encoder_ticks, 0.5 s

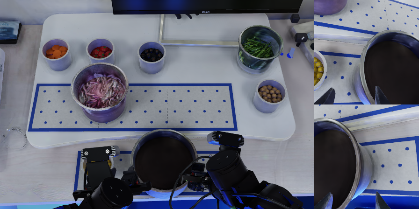R joints 40 67 45 -26 10 43, 271 -116 84, 58 28 -76, -2 -93 -36, 44. L joints -55 74 43 -9 -33 -49, 275 64 85, 77 -23 -60, -2 -94 34, 43. Camera -2 -2 857, 50 -2 -86, -2 -100 1
2498,2812,2562,1750,2157,2541,44,1420,2894,2533,1941,1675,1495,43

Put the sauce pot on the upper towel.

2506,2834,2592,1734,2151,2557,42,1410,2924,2567,1933,1679,1477,42
